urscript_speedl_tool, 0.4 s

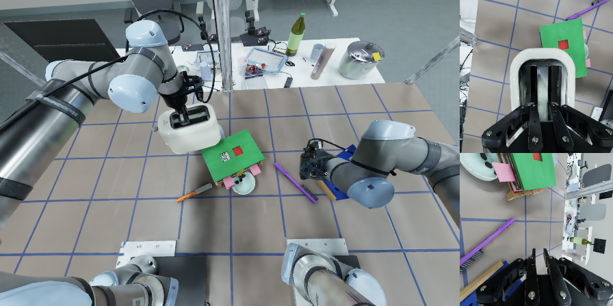R 287 600 273, -4 74 67, -4 -67 74, 21. L -191 503 373, 0 100 0, 28 0 -96, 21. Camera 810, -4 91 42, 100 5 0

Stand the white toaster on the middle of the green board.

speedl(in_tool([0.000, 0.000, 0.000, 0.00, 0.00, 0.00]), a=5) # right
rq_move(192) # right
speedl(in_tool([0.173, 0.164, 0.003, 0.00, 0.00, -0.21]), a=5) # left
rq_move(255) # left
